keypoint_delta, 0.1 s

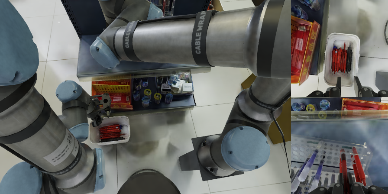R -102 559 534, -2 95 31, -100 1 -9, 9. L -220 782 251, 8 100 4, 21 2 -98, 24. Camera 1250, 0 91 42, 100 0 0

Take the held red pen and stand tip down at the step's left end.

R500521499491500499510500500 L500500500501500495499500504
